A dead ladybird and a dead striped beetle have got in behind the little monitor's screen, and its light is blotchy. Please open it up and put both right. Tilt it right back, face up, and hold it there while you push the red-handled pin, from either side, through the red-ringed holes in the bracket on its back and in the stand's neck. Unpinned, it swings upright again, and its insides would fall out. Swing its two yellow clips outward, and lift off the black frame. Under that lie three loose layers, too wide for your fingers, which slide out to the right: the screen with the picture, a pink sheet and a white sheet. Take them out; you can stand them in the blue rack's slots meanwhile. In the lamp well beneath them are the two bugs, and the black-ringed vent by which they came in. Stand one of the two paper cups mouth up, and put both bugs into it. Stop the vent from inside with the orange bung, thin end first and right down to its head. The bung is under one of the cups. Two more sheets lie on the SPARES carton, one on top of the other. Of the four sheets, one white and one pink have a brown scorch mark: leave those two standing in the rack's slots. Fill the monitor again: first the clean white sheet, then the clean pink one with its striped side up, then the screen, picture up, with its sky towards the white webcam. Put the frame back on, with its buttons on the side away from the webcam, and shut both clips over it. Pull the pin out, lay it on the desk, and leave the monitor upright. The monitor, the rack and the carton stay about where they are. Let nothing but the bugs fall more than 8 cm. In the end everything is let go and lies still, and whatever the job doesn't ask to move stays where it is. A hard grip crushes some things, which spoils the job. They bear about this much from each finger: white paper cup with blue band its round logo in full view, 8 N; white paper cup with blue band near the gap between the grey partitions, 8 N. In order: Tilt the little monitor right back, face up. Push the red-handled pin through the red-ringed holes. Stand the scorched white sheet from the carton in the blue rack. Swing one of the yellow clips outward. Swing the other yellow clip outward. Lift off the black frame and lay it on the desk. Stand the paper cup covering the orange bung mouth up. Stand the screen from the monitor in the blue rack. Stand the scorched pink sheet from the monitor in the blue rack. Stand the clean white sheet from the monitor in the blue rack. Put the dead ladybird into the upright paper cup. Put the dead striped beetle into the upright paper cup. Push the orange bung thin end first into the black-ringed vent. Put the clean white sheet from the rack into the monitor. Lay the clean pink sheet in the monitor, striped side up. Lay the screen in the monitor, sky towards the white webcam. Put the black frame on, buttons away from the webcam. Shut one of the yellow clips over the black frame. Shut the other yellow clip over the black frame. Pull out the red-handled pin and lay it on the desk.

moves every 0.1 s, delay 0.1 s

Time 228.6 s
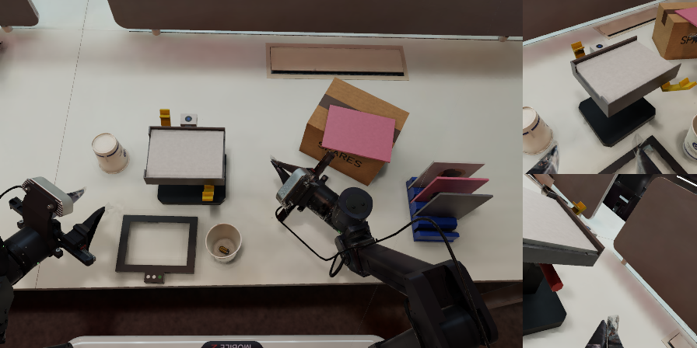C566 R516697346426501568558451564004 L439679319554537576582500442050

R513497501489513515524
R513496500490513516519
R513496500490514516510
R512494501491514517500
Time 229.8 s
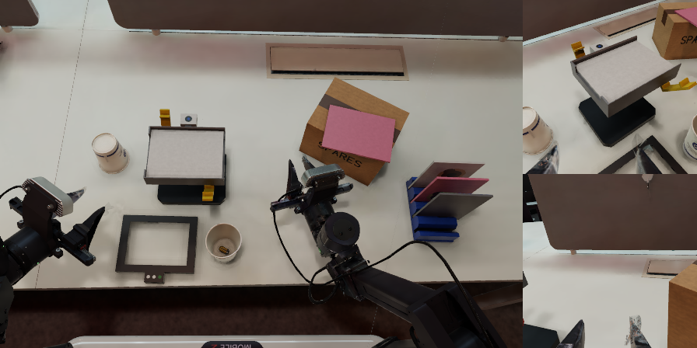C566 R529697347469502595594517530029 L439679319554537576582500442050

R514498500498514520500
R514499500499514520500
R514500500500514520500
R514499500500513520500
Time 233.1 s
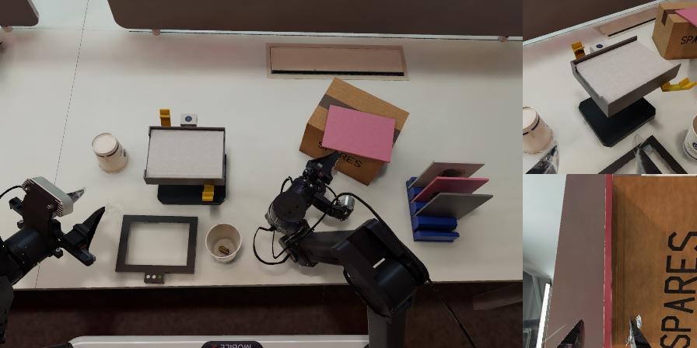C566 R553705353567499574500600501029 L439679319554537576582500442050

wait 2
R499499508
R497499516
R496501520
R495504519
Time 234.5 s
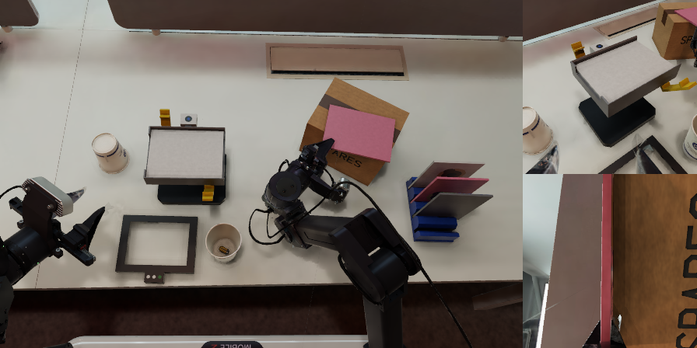C566 R551704363567499574500600501005 L439679319554537576582500442050

R499500501500500500495
R499500501500500500495
R499489501
R498477500
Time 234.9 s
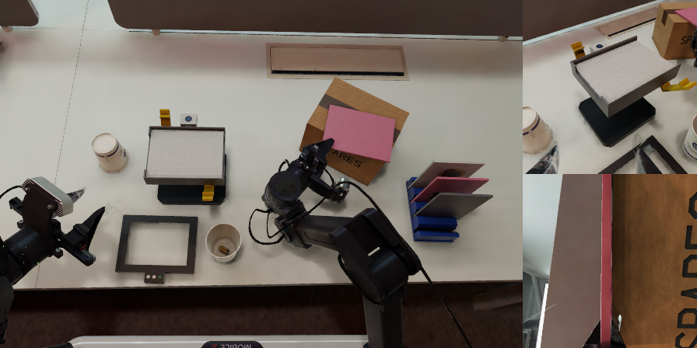C566 R551704363567500574500600501005 L439679319554537576582500442050

R496469494
R494468489
R494482492
R497494497
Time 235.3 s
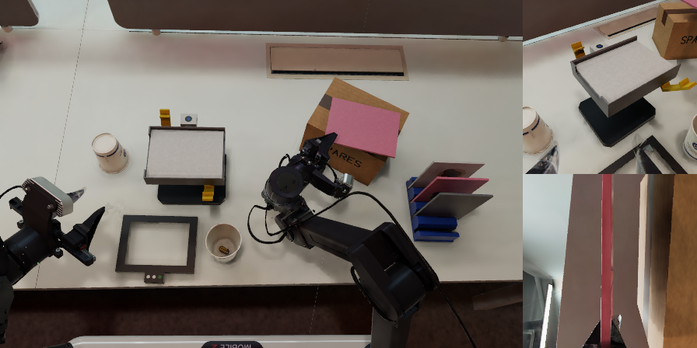C566 R549693360567499574499600502005 L439679319554537576582500442050

hold
hold
hold
R498494497495497494495
R496490494490494488495
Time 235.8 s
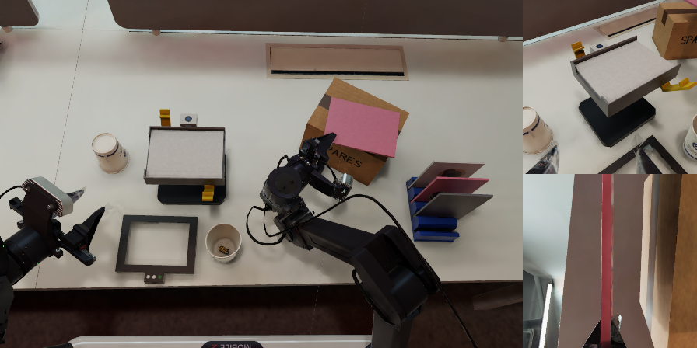C566 R550693359566499575502600499005 L439679319554537576582500442050

R494487493487492485495
R491488494486490484495
R491490494487490483495
R491491494487491482496
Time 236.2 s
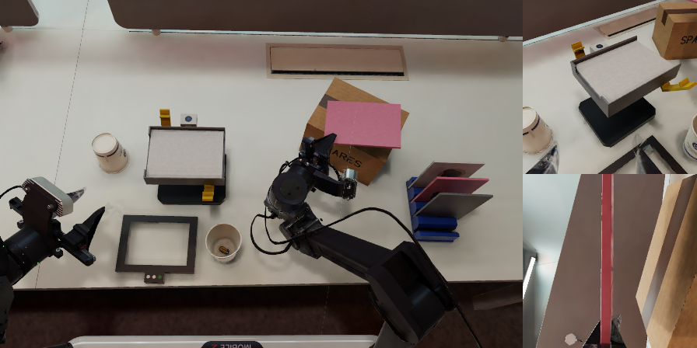C566 R548689357559500580519597487005 L439679319554537576582500442050

R491491495488492482495
R491490495488491482495
R491492495489491482495
R490493495489491481495
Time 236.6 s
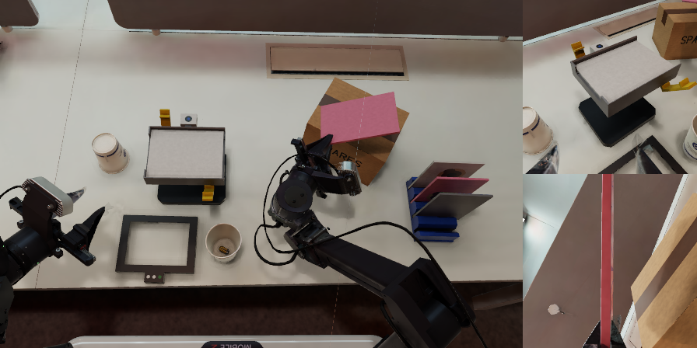C566 R545685354549500587545586475005 L439679319554537576582500442050

R490494495490491481495
R490494495491491481496
R489494495491491481496
R489495496491491481495
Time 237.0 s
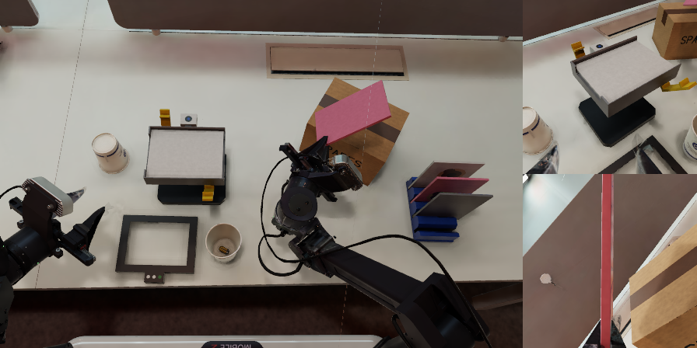C566 R542683353541500591564572472005 L439679319554537576582500442050

R488495496492491481496
R488496496493492480496
R487495495494491480496
R488495495494491480496
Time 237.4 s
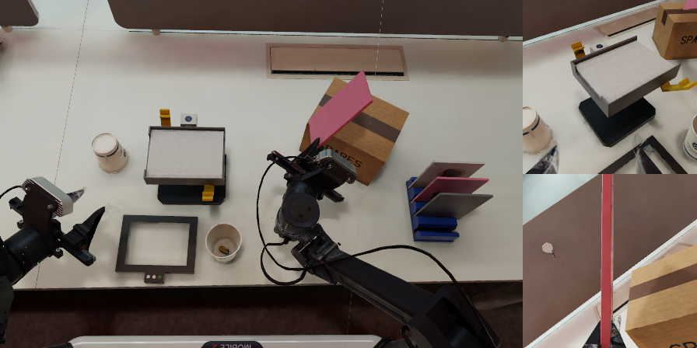C566 R537682351529500596584547474005 L439679319554537576582500442050

R488494496495492481495
R487496496495492480495
R487496496495491480495
R487496496496491480496
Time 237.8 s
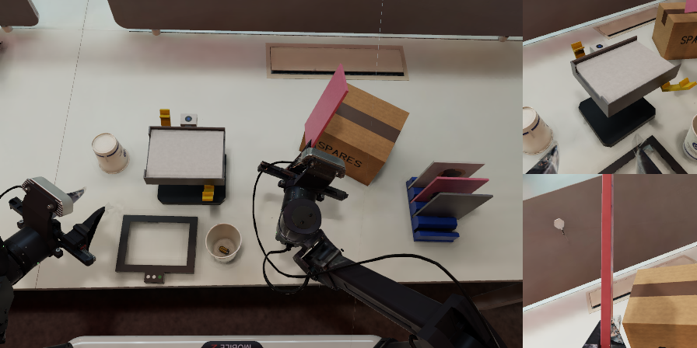C566 R533680349521501598595525480005 L439679319554537576582500442050

R487496496497491480495
R487497497497491480496
R487496497498491480495
R487497497499491480495
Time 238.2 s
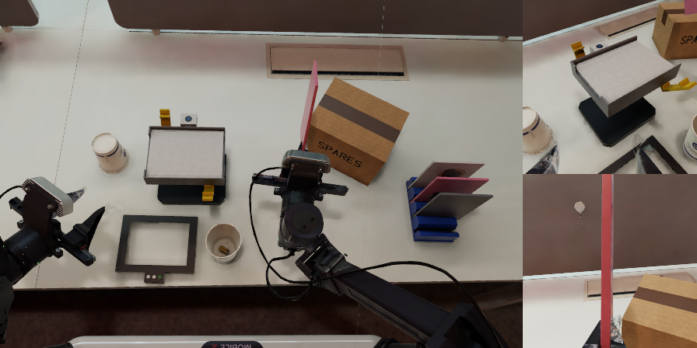C566 R528680348509501600600496491005 L439679319554537576582500442050

R487497497499491480495
R487497497500491480495
R487496497501491481495
R487497497501491481495
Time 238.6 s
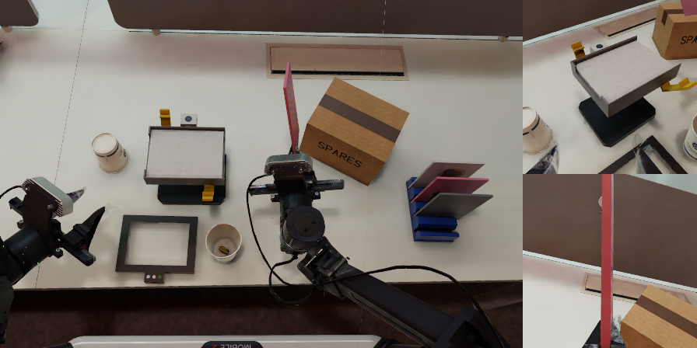C566 R524681347500502600596472501005 L439679319554537576582500442050

R488496497502491481495
R488497496502491480495
R487497497503491480495
R487496497504491481495
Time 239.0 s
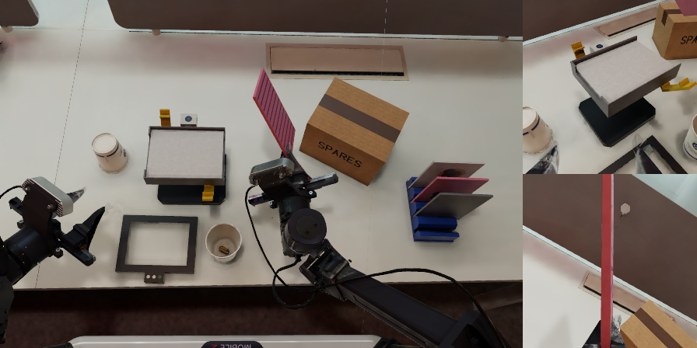C566 R520682345488503599582445512005 L439679319554537576582500442050

R487497497504491481495
R488496497505492482495
R488495497506492482495
R488495497506491482495
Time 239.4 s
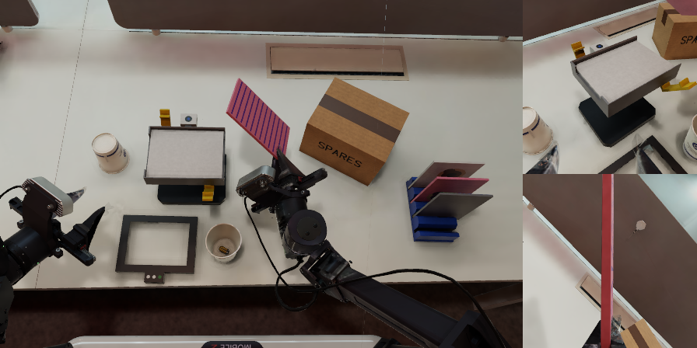C566 R516683344479504598566427517005 L439679319554537576582500442050

R488495497507491482495
R488496498507491482495
R488496498508491483495
R488497498508491483495
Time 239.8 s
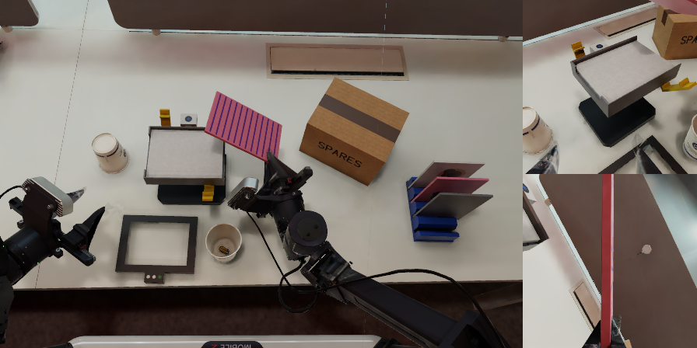C566 R512684343469504595543412518005 L439679319554537576582500442050

R488498499509491483495
R488498499509491483495
R488498499510491483496
R488498499510491483495
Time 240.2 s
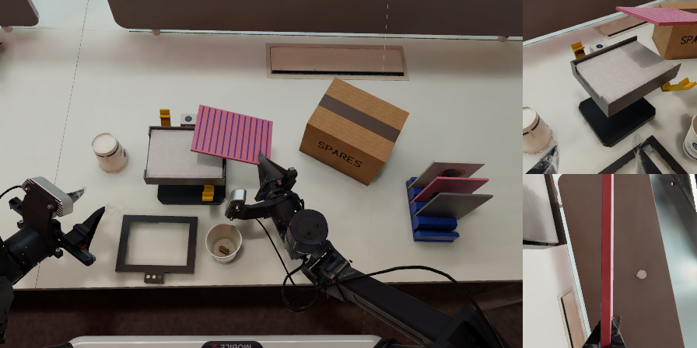C566 R508685342459505591519403514005 L439679319554537576582500442050

R485500499509493486495
R481501499508494490495
R479502500506497495495
R480499500505498500495
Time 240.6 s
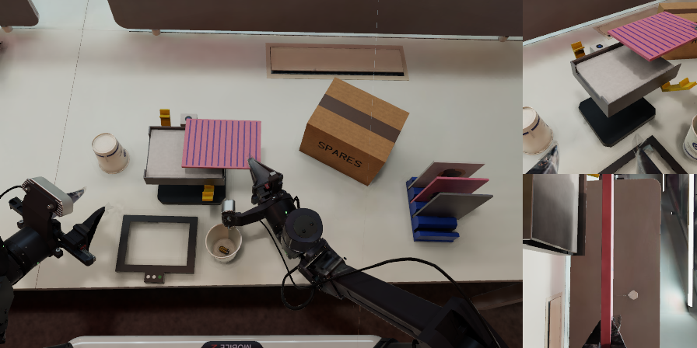C566 R502690341452507588497400506005 L439679319554537576582500442050

R484497501504500503495
R490494502503501504495
R494495502503501504495
R496497501502500504495
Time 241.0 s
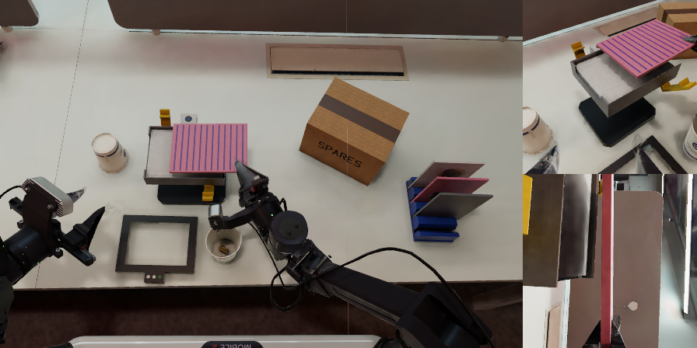C566 R498692341452506587497400505005 L439679319554537576582500442050

R497499501502500503495
R497500500502500503495
R496501500502500503495
R496501500502500503495
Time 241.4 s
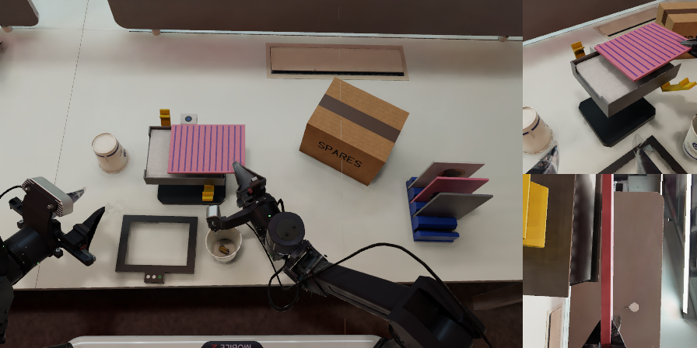C566 R497694341451506587497400505005 L439679319554537576582500442050

R498498500502501503495
R499495500502501503495
R500493500502500504495
R500494501502500503495
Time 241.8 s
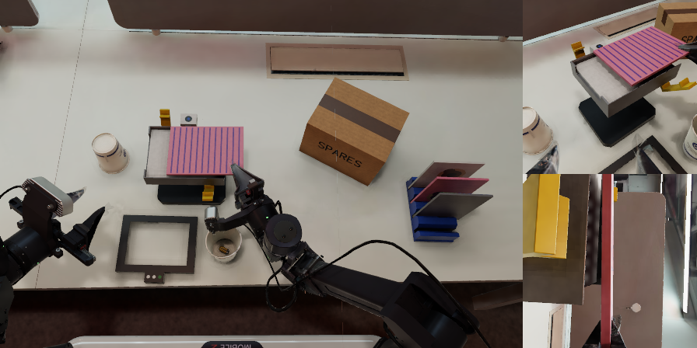C566 R496695341452505588497400504005 L439679319554537576582500442050

R499494500502500503495
R499494500501500503495
R499494501501500503495
R499495501501500503495
R499494501501500503496
R499494500502500503495
R499494500502500503495
R500494501502500503495
R499494501501500503495
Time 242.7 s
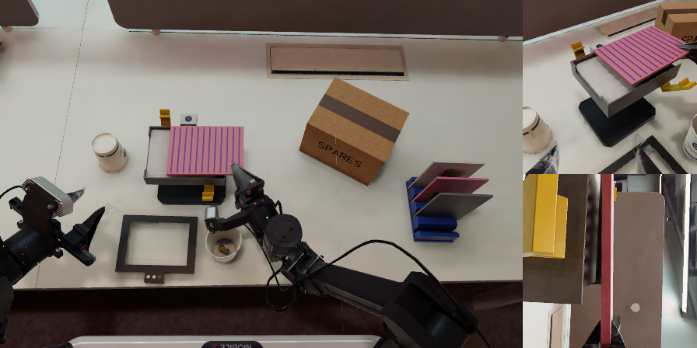C566 R496695341452505588497400504005 L439679319554537576582500442050

R499495500501500503495
R499495500501500503496
R500499500502500503495
R501502500502500504495
R500501500502500504495
R499498500502500504495
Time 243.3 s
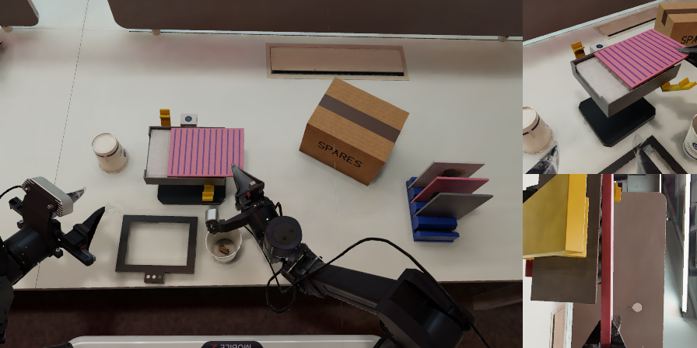C566 R496698341452505588497400504005 L439679319554537576582500442050

R499499500502500503495
R500500500501500503495
R500501501501500503495
R500502501501500503495
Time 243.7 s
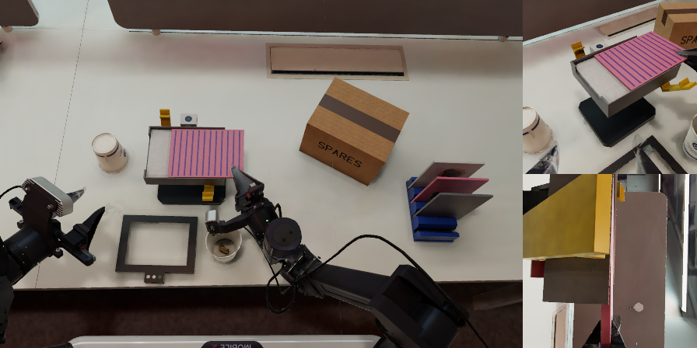C566 R496699341452504588498400503005 L439679319554537576582500442050

R499503500501499503495
hold
hold
hold
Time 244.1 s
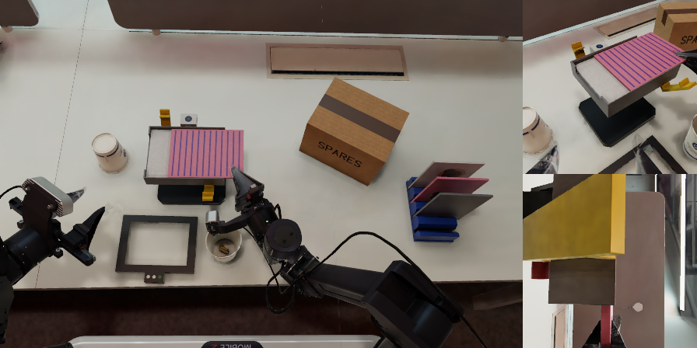C566 R496699341452502588499400502005 L439679319554537576582500442050

hold
hold
hold
hold
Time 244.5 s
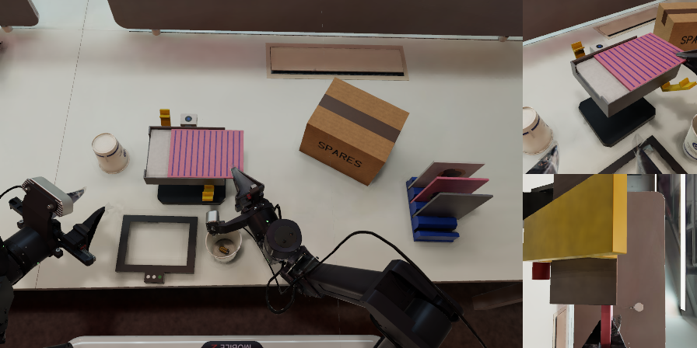C566 R496700341452502588500400503005 L439679319554537576582500442050

R499499499500500500514
R500499499500500500513
R501500500500500500510
hold
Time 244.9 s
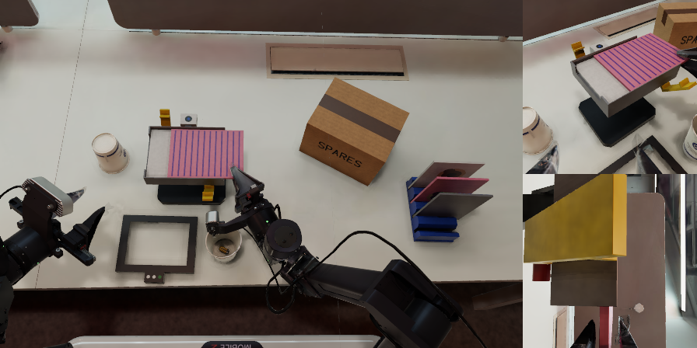C566 R496700341451502587500400503016 L439679319554537576582500442050

hold
hold
R509499504
R517499507
R522499509
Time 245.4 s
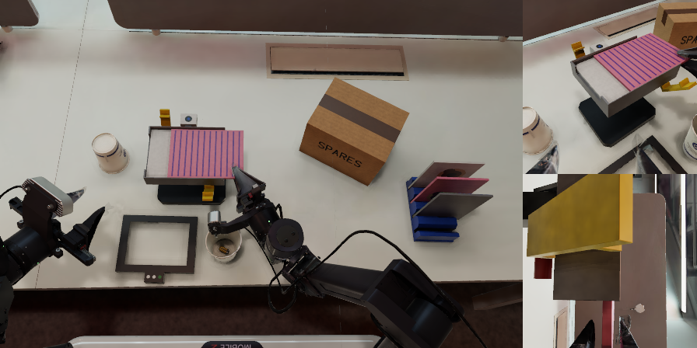C566 R499700342451503587500400503017 L439679319554537576582500442050

R521499508500500499500
R512498504
R504499501
R499501499500500499489
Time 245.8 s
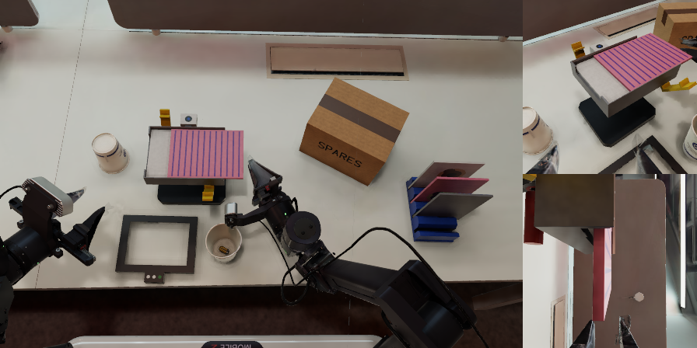C566 R505699345452502588500400503017 L439679319554537576582500442050

R500501499500500499489
R500501500500500499495
hold
hold
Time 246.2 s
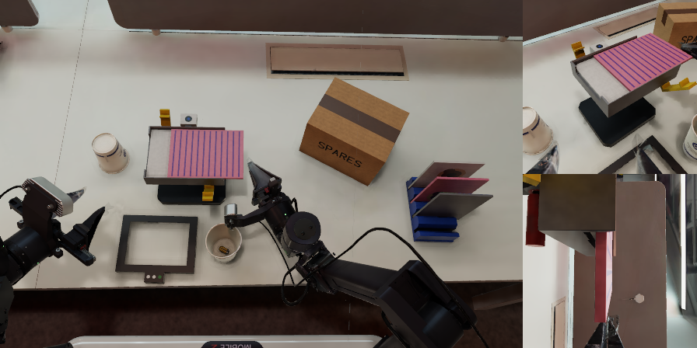C566 R505699345451502587500400503002 L439679319554537576582500442050

hold
hold
R493502500
R487502500
R483501500
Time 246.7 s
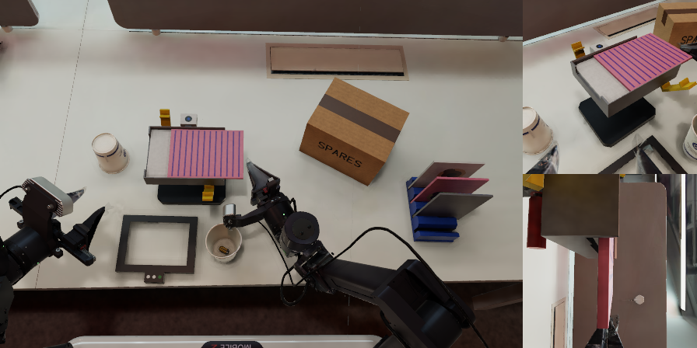C566 R503700345451503587500400503002 L439679319554537576582500442050

R484499501
R490500501
R491501501
R490501501
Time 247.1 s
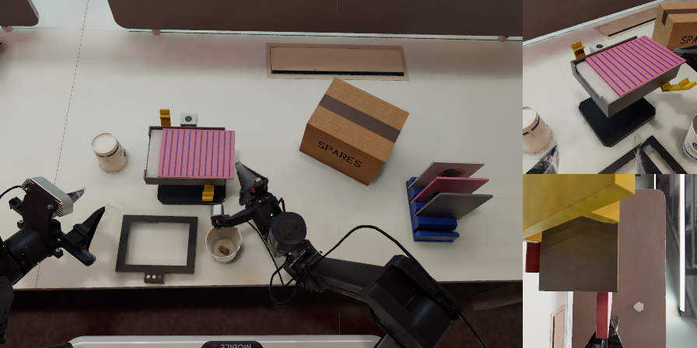C566 R498700345452502587500400502002 L439679319554537576582500442050

R489501500
R493502500
R494502500
R493501500
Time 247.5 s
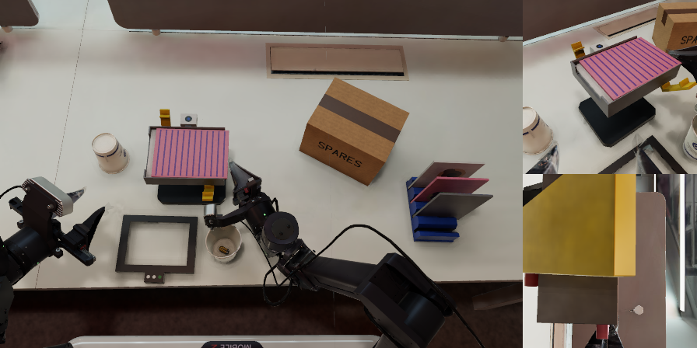C566 R495700345452502587500400502002 L439679319554537576582500442050

R491501500
R491502500
R493502500
R497502500
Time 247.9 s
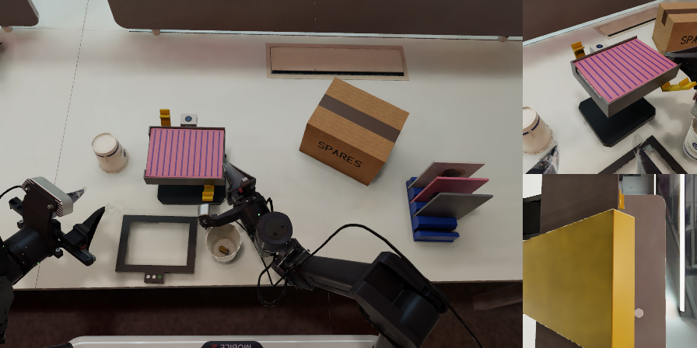C566 R492700345452502588500400502002 L439679319554537576582500442050

R498501500
R497501499
R497501499
R497501499
R497501499
R498501499
R498501499
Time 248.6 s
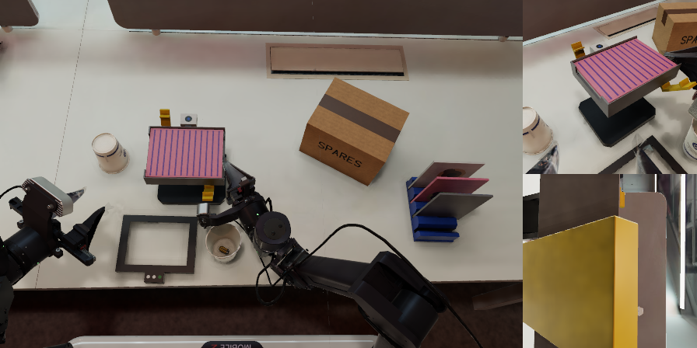C566 R492700345453502588500400502002 L439679319554537576582500442050

R498501499
R497501499
R498501499
R498501499
R498501499
R513501499499500499500
R528501498498501499500
R534499500498502499500
R537496500494506498505
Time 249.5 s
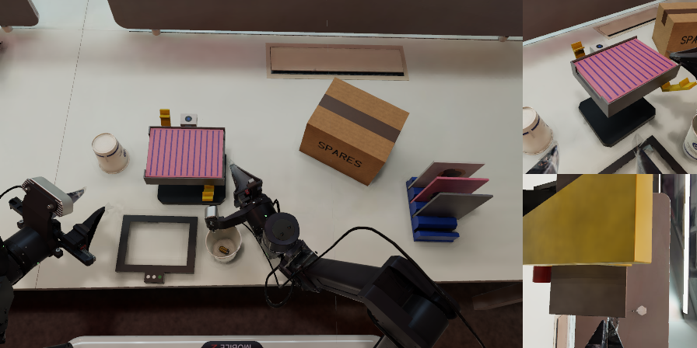C566 R499700344452505588498400504002 L439679319554537576582500442050

R538496497489508495505
R530499498490507496500
R532504498488509494500
R538505497485510493500
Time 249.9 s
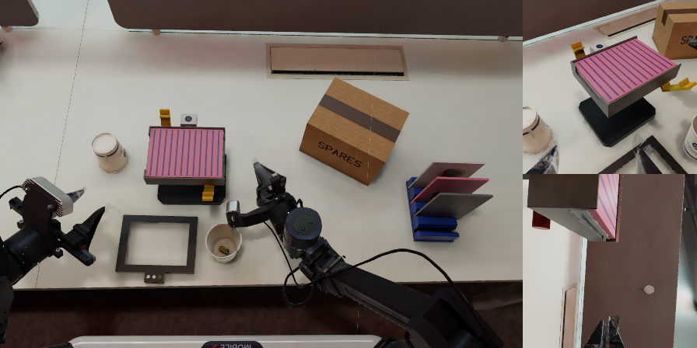C566 R510699343458518589492402516004 L439679319554537576582500442050

R530501499490509495500
R530501498489509495505
R536502496486510493505
R529498498491508495500
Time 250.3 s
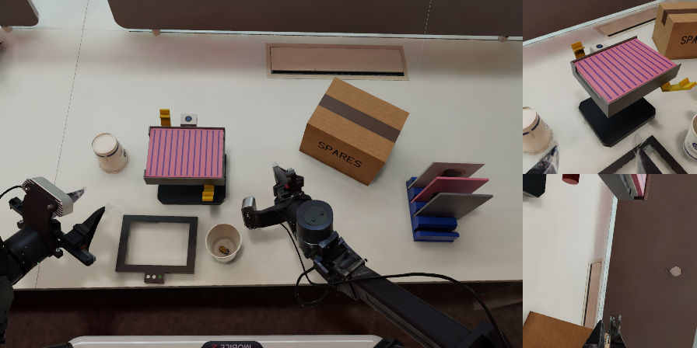C566 R521697342469534589487406532007 L439679319554537576582500442050

R530501497489509494500
R536501496486510493500
R530498497491508495500
R531501496490508494505
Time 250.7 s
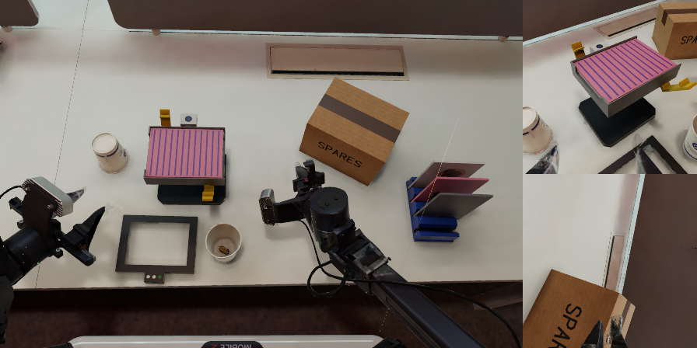C566 R532696341480547586483412545007 L439679319554537576582500442050

R536501495486510493505
R529498496491508495500
R529499494490508494500
R536500494487510492500
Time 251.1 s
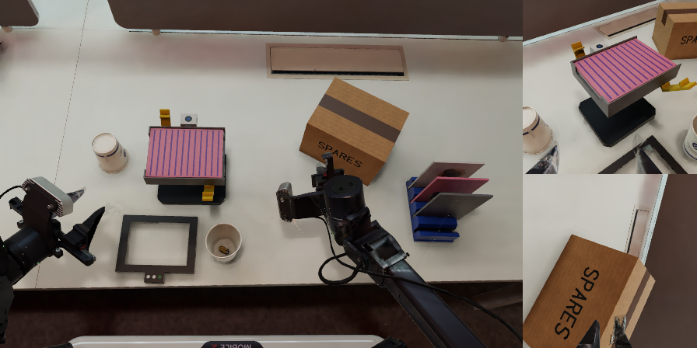C566 R541696339490560579481421558011 L439679319554537576582500442050

R529499496490508494500
R531502494489508493500
R537500493486509492500
R529499495490507494500
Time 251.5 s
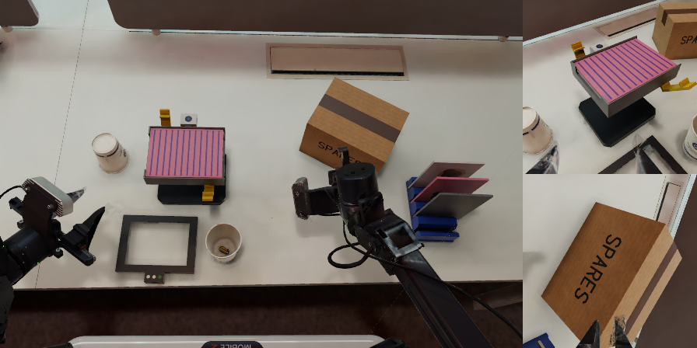C566 R551695338501570572482430569011 L439679319554537576582500442050

R529501493489507493506
R535500493486508492506
R529499494490507493500
R530500492489507493500
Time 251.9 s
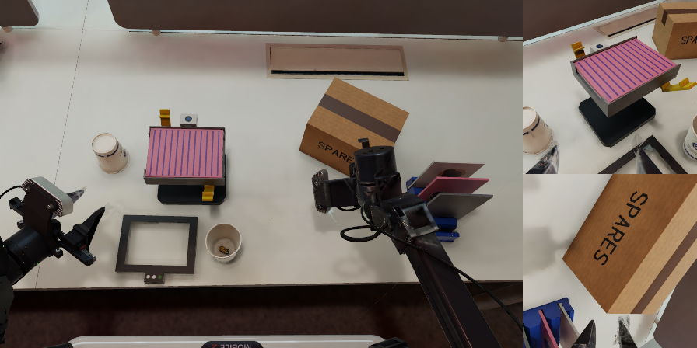C566 R563694337513579560484442580016 L439679319554537576582500442050

R536499492486508492500
R529499494490507493500
R529500491489507492505
R535498491486508491505
